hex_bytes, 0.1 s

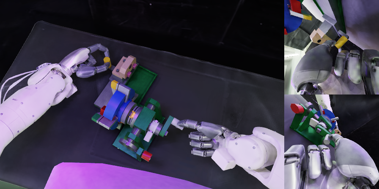R 107 680 197, -97 1 26, -1 -100 -1, 16, tips -41 -82 196, -39 -105 197, -21 -75 99, -2 -79 92, 15 -87 82. L -121 724 443, 86 50 14, -16 0 99, 21, tips -44 82 196, -43 112 197, -20 75 102, 0 77 96, 19 83 84. Camera 796, 0 92 40, 100 0 0

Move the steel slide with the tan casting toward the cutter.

800800800800800800FFF8008008008008008008008008008008008008008008008067F27F6800800800FFF800800800800800800800800800800800800800800800
